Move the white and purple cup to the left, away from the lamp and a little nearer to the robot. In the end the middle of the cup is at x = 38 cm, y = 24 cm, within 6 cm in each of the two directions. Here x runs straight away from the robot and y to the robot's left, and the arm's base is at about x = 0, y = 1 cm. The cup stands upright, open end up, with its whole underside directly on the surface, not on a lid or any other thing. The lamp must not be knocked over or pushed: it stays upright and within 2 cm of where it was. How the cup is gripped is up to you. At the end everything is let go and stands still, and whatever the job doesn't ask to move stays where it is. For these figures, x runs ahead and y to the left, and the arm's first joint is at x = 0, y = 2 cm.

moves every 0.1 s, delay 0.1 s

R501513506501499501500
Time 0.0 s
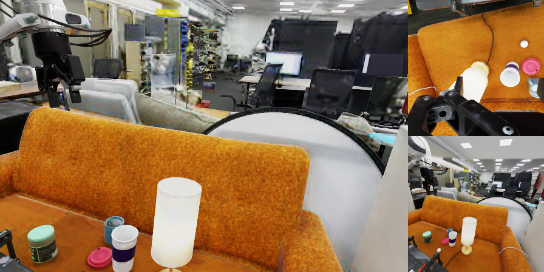C520 R421544394522595479417530546088e385447295

R503525512502499502500
R504538517502498503494
R505545519502499503494
R506548520502499503495
R508548521502499503500
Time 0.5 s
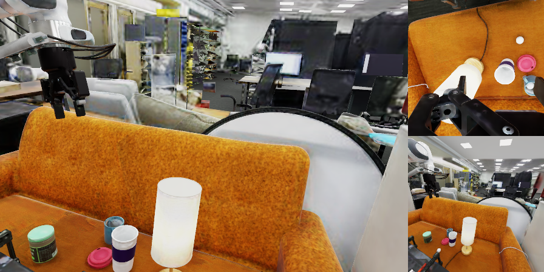C520 R421552398521596482415527545082e387446299

R509547521
R511546521502500502500
R510546522502500501493
R510547522502500501493
R510547522502500501495
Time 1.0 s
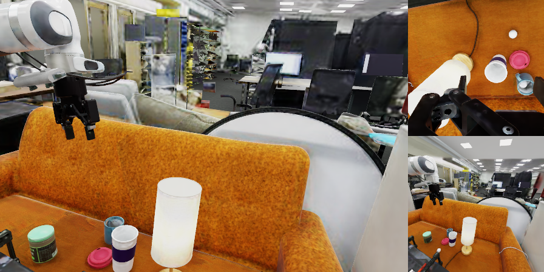C520 R423571406517598486413521544078e394445315

R509547522502500502500
R509547522
R510547523502500502500
R510547524502500502493
R510548525502500502493
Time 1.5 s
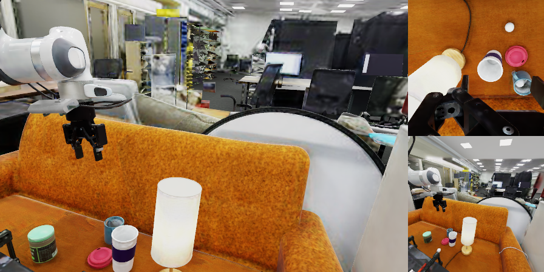C520 R425588412515598489411518542075e402447330

R510548525502501502494
R510549525502501502500
R510550525502500502500
R510550524
R509550523502500502494
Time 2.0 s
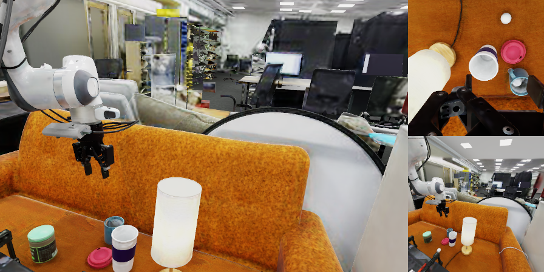C520 R427603418512599492410514541068e410453345

R508551523502500502494
R508551522502500502495
R507552521502500502500
R507552521503499501500
R507553520503499501500
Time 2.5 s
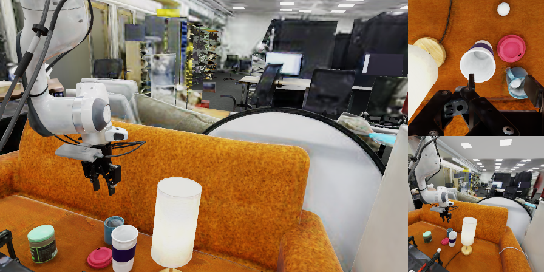C520 R429622424508600495409509540062e419465360

R507553518502500500494
R507550515501500500494
R507544514501501499494
R506538513
R506526511
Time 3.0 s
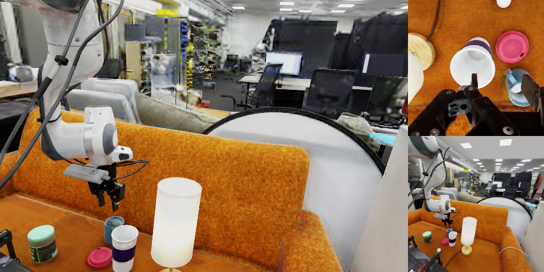C520 R430640427506600496408507540056e423478371

R505521510
R505517508
R505515507
R505514505
R505513505
